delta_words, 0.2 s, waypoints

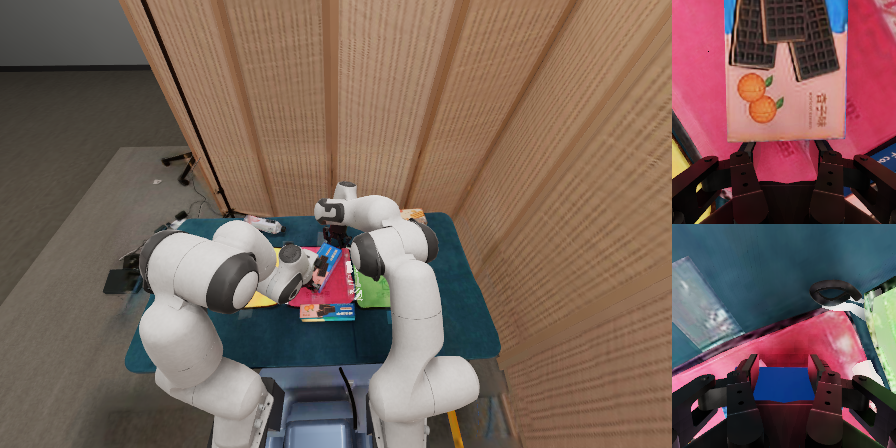R -2 1052 718, -15 95 -26, 89 2 -46, 44. L -111 1036 509, 8 99 14, 89 -1 -45, 45. Camera 1087, 0 78 63, 100 0 0

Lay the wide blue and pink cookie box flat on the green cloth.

R left 12 up 46 near 29 tipnear 3 tipleft 1 open 1 L right 11 up 53 away 20 tipaway 2 tipright 1 open 1
